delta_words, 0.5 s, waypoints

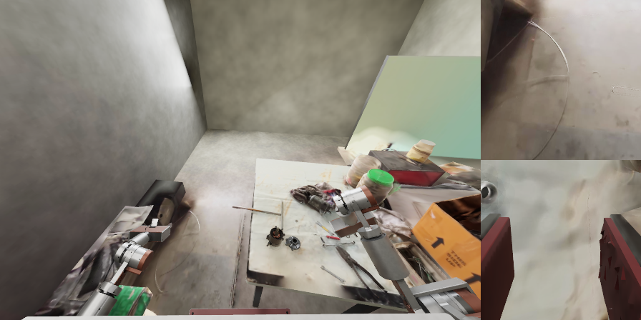R 522 692 379, 62 78 9, 78 -62 3, 28. L -426 817 489, -1 66 75, 100 3 0, 84. Base. Camera 801, 0 61 80, 100 0 0

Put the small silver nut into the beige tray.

R left 156 up 4 away 96 tipaway 5 cw 2 tipleft 25 open 1 L tipaway 0
